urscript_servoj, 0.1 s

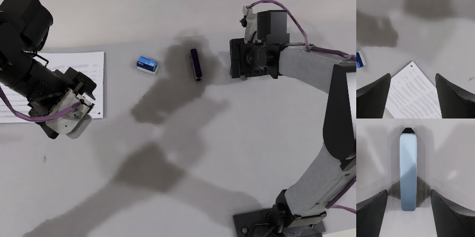R joints -3 106 61 -10 -2 -2, 420 -329 18, 58 0 -82, -1 -100 0, 59. L joints -26 101 96 -84 36 114, 271 92 183, -24 -54 -81, -66 70 -27, 62. Camera 7 -7 715, 38 -15 -91, -18 -98 8
servoj([-0.0577, 1.8478, 1.0638, -0.1679, -0.0296, -0.0323]) # right
rq_move(83) # right
servoj([-0.4603, 1.7595, 1.6780, -1.4621, 0.6342, 1.9962]) # left
rq_move(73) # left

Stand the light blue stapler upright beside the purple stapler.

servoj([-0.0606, 1.8376, 1.0734, -0.1872, -0.0310, -0.0343]) # right
rq_move(74) # right
rq_move(75) # left
